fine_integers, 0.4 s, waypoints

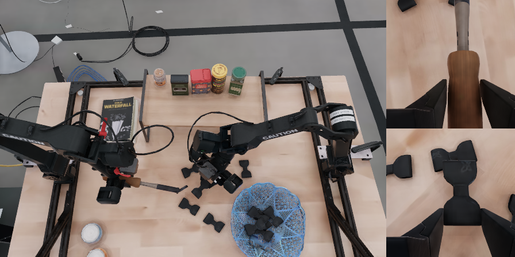R -47 -25 61, -38 36 -85, 71 70 -2, 33. L -64 213 156, -15 -34 -93, -98 14 11, 30. Camera -306 22 1033, 42 0 -91, -2 -100 0
-4674,-2508,6058,-10231,-24109,-2581,3313,-6431,21304,15630,18441,-20923,2182,2994

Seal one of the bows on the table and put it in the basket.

-6593,-577,9226,-16990,-20570,-4482,2098,-6390,21274,15665,18456,-20897,2246,1
